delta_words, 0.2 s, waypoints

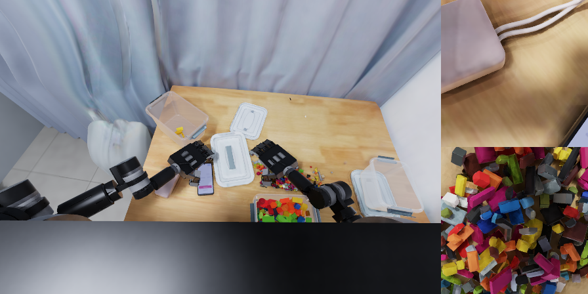R 228 871 356, -69 73 -1, 41 40 82, 117, tips -36 84 168, 67 209 225, 64 237 201, 60 255 169. L -131 865 356, 65 73 -21, 18 -41 -89, 114, tips -31 -93 163, 48 -213 208, 41 -240 184, 39 -258 152. Base. Camera 914, 0 86 50, 100 0 0

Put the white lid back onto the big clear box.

R right 0 tipaway 0t500500500i500500500m500500500r500500500 L right 1 away 1 close 1i499501500m499500500r499500500 B500500500
